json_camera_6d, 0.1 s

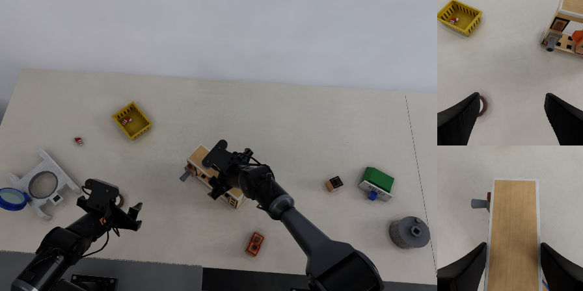R 4 73 874, -40 1 92, 63 -72 28, 63. L -247 146 809, 23 -22 95, 92 36 -14, 76. Camera 966, 0 -39 -92
{"right": {"position": [0.004, 0.073, 0.874], "rotation": [-0.667, -0.691, -0.278, 0.630, -0.722, 0.284], "gripper": 0.063}, "left": {"position": [-0.247, 0.146, 0.809], "rotation": [0.307, -0.909, -0.282, 0.924, 0.356, -0.140], "gripper": 0.076}}

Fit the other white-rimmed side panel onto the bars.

{"right": {"position": [0.007, 0.083, 0.882], "rotation": [-0.684, -0.692, -0.231, 0.623, -0.719, 0.307], "gripper": 0.081}, "left": {"position": [-0.247, 0.146, 0.809], "rotation": [0.305, -0.910, -0.282, 0.925, 0.354, -0.140], "gripper": 0.076}}
